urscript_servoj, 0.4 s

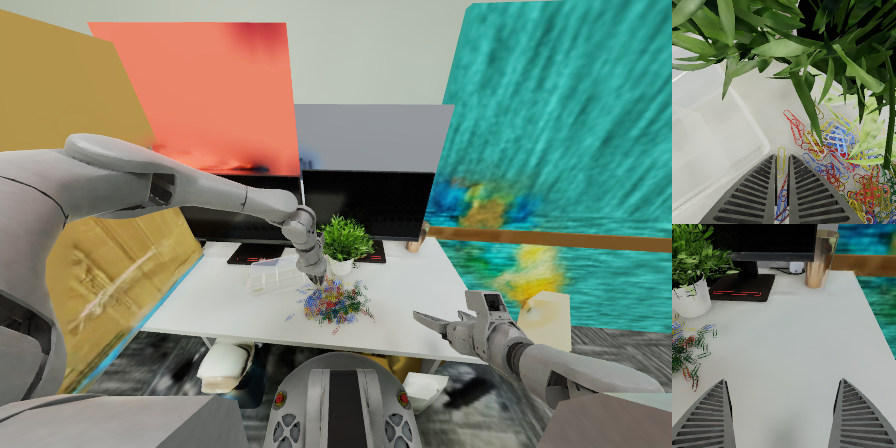R joints -119 0 16 -174 8 -77 9, 198 -264 106, 74 3 -67, 2 -100 -2, 119. L joints -29 37 123 -99 -142 30 43, 393 93 20, 25 -9 -96, -28 -96 1, 12. Base. Camera -122 29 603, 85 -1 -52, 0 -100 0
servoj([-2.0768, 0.0015, 0.2775, -3.0449, 0.1402, -1.3498, 0.1646]) # right
rq_move(2) # right
servoj([-0.5043, 0.6393, 2.1461, -1.7266, -2.4858, 0.5152, 0.7521]) # left
rq_move(229) # left
set_base([0.000, 0.000, 0.0000])

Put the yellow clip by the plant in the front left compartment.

servoj([-0.5002, 0.6353, 2.1476, -1.7216, -2.4786, 0.5106, 0.7491]) # left
set_base([0.000, 0.000, -0.0004])
